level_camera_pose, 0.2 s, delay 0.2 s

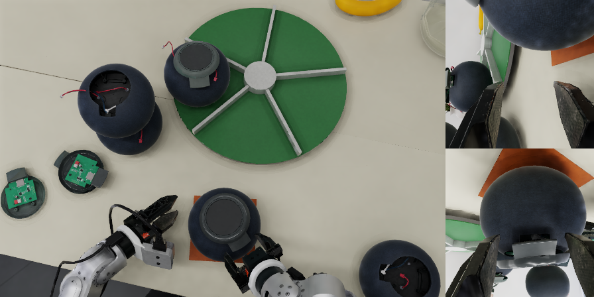R 36 738 73, -33 78 54, -85 0 -52, 55. L -96 782 152, 67 36 65, -5 89 -45, 42. Camera 842, 0 95 33, 100 0 0
R509685268467578554415500448055 L476696288567536565495589455042

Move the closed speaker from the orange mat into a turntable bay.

R511679265467578554414500448056 L476696288567536565495589455041
